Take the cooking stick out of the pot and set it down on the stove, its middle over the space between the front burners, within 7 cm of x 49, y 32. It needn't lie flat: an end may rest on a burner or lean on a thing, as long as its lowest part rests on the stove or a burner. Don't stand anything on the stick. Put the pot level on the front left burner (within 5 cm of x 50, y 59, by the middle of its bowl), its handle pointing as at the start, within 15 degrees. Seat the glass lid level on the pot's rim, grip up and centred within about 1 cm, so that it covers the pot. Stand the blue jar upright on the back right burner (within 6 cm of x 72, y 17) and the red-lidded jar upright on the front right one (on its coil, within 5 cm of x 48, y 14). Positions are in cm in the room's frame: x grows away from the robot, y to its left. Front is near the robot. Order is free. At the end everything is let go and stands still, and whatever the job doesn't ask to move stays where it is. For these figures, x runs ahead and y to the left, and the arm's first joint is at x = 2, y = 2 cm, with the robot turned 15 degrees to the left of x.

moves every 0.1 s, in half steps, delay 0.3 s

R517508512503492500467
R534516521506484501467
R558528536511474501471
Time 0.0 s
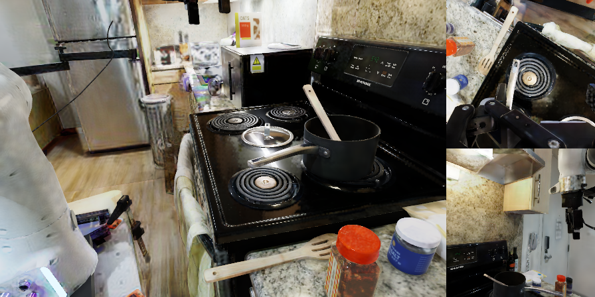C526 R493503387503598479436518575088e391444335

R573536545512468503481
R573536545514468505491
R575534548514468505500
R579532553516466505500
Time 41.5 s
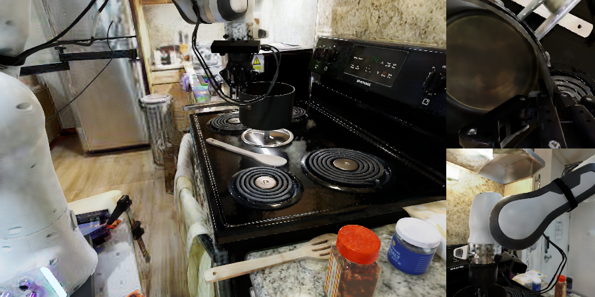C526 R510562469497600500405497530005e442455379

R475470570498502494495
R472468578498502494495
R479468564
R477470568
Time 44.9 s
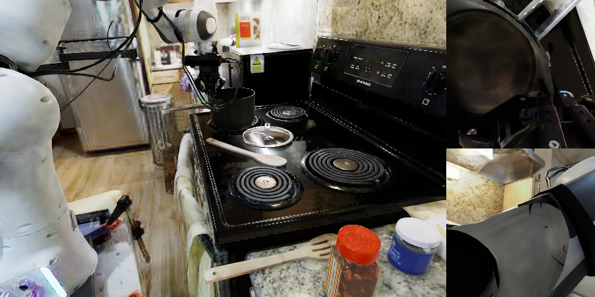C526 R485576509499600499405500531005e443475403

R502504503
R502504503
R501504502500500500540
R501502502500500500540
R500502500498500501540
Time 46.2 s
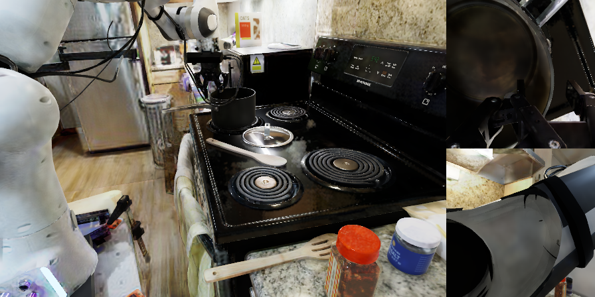C526 R487571512500600501405500532050e443475403

R534482423494492505500
R532494420494492505500
R529494420495492504500
R535492412495490504500
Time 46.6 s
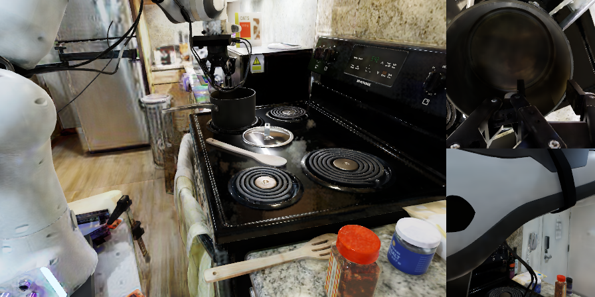C526 R496560506501600501405501531050e444471398

R524488426498492504500
R530486424500492503500
R533488421500492503500
R539488417500492503500
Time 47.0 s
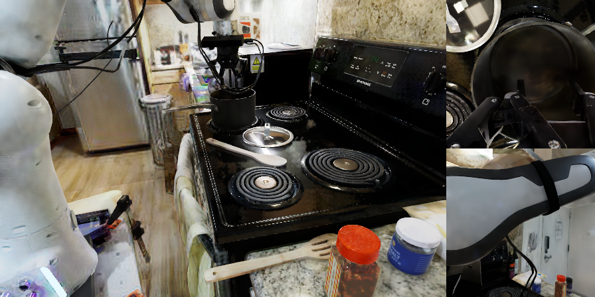C526 R504560498501600499404501529050e447469395

R526488429500492503500
R531488428502492503500
R534490426502492503500
R540490418502492503500
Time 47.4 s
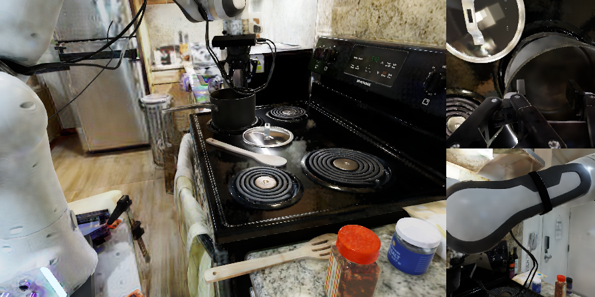C526 R513560489501600498404501527050e449467391

R527490431502494503500
R526488432502494503500
R522488437502494503500
R519488440502494503500
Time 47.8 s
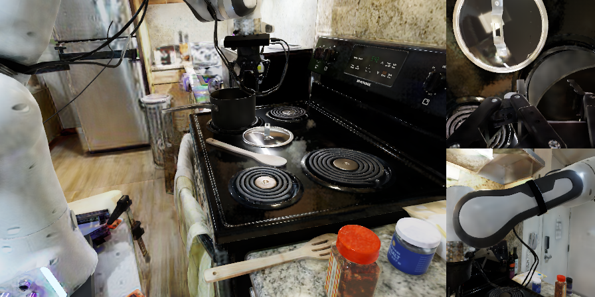C526 R520560482501600498403501524050e451466388

R517488444504494505500
R512490450504496505500
R505490458504496505500
R499490463504496505500
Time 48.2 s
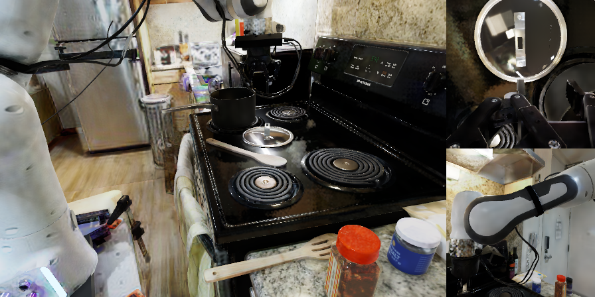C526 R528560474501600498403502522050e453465385

R496490468504496505500
R494488469504496505500
R492488471
R492488471
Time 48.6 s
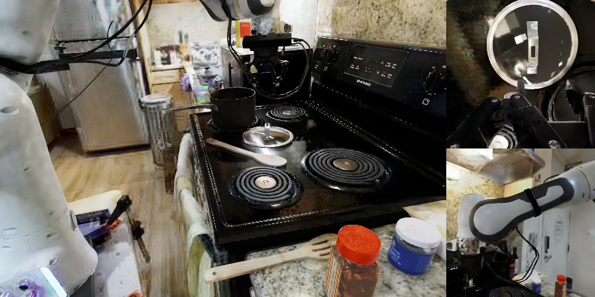C526 R533560469501600498402502521050e454464383

R492488471
R488488474
R486488478
R481488482
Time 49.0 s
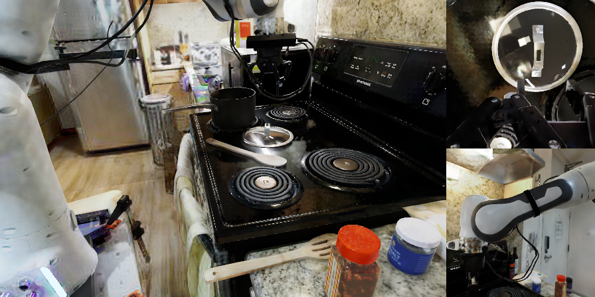C526 R535560467501600498402501520050e455464382

R479488483
R479488483
R479488483
R482490483
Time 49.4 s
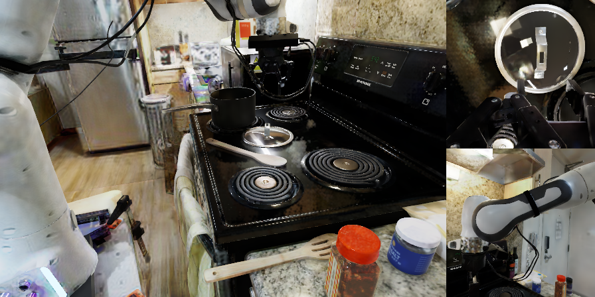C526 R536560467501600498402501520050e455464382

R485496487
R487502493
R492506499
R497506502
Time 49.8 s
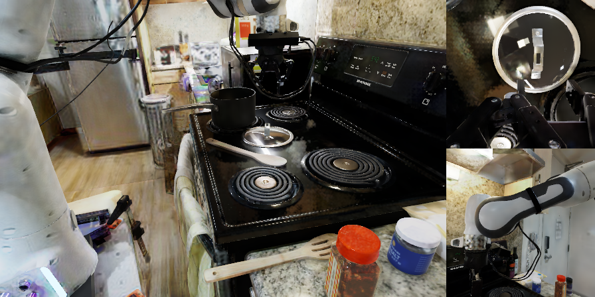C526 R534558465499600500402499520050e454463381

R502504503
R505502504
R505500504
R505500504
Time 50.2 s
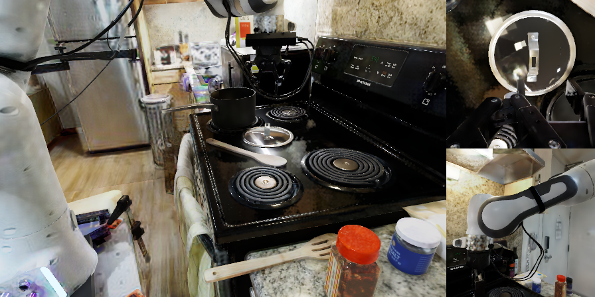C526 R532559464499600500402499519050e452461380

R504500505
R504500505
R504500505
R504500505
R504500505
R504500505
R502502503
R502504503
R501504502
R501504502
hold
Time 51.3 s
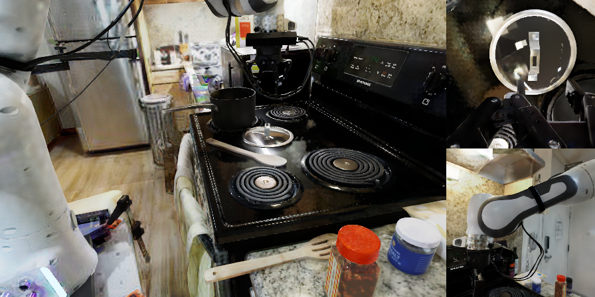C526 R533558464499600500402500519050e452461380

hold
hold
hold
hold
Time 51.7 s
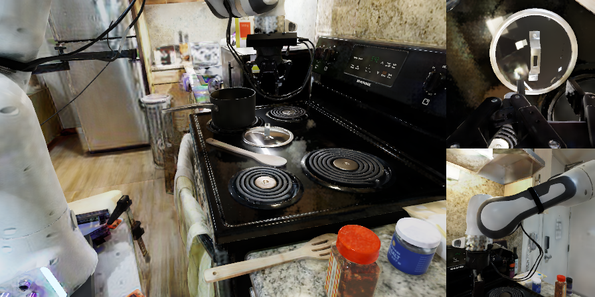C526 R533559465499600500402499520050e453462381

R498522497
R498544497
R498572497
R499592498
R498598497
R499594496
R498582494
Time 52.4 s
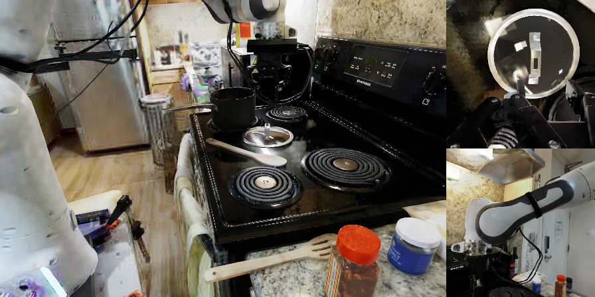C526 R533564465498600499402499520050e454464382

R499568493
R499554493
R501542492
R501534492
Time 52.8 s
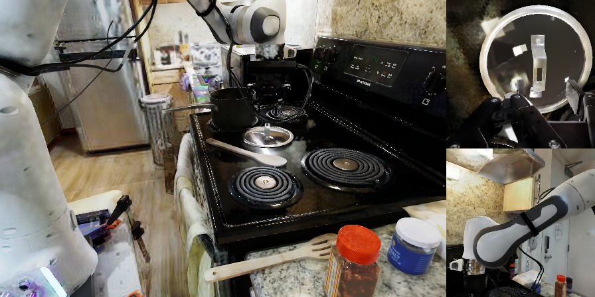C526 R533578465497600499402498520050e457468384

R501528492
R501526492
R503524490
R503522490
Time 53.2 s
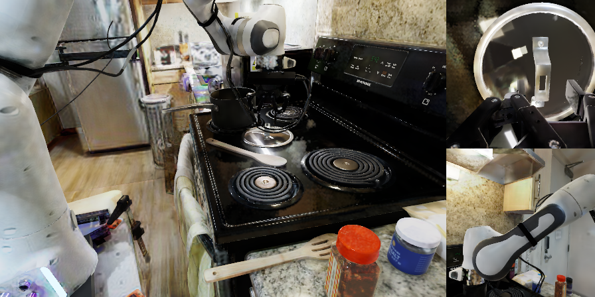C526 R532585465497600499402497520050e459470386

R503522490
R503520490
R501514489
R501508489
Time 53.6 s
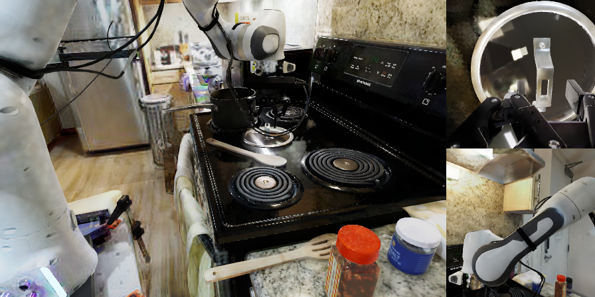C526 R532588465497600500402497520050e460471386

R501504489
R503502490
R501502489
R501502489
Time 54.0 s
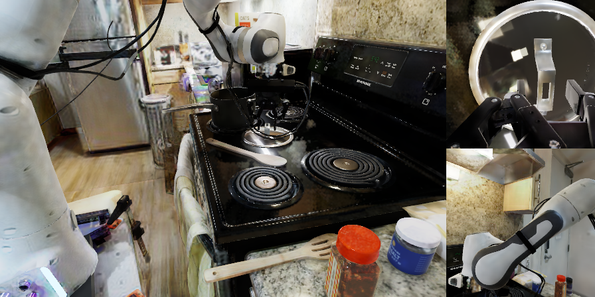C526 R532590465497600500402497520050e460472387

R500500490
R498496491
R498492494
R498490494
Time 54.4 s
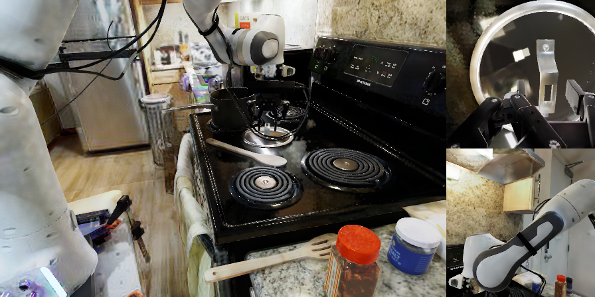C526 R533591465498600500402498519050e460472387

R498492497
R499494498
hold
hold
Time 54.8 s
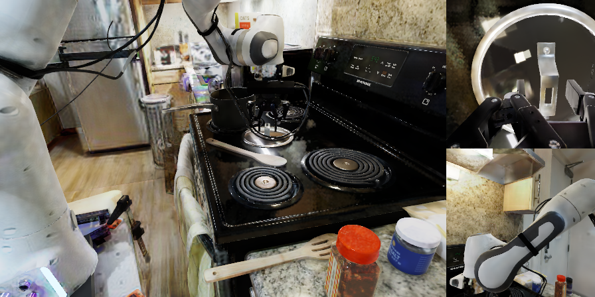C526 R533591464499600500402499519050e460471386

hold
hold
R500502500500500500460
R500502500500500500460
R500502500500500500460
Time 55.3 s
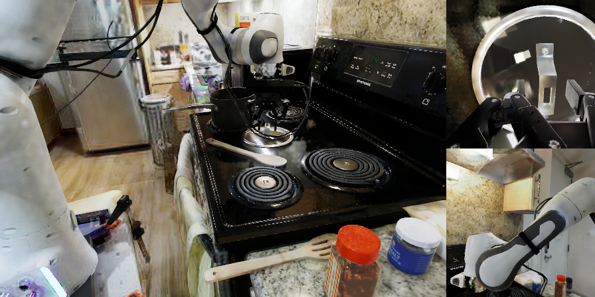C526 R533590464499600500402499520050e459471386

R501502502500500500463
R501502502500500500473
R501502502500500500482
R501502502500500500482
